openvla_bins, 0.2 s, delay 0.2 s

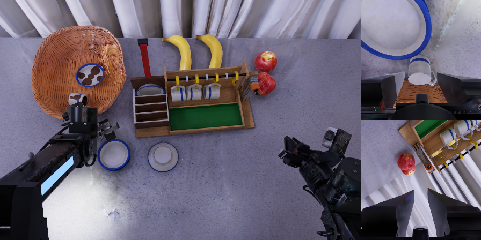R 270 52 643, -17 -59 79, -84 -33 -43, 20. L -266 47 800, -22 -6 97, -90 39 -18, 60. Camera 804, 1 -40 -92

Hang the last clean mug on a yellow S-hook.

128 128 128 128 128 128 63 127 128 132 128 128 128 182
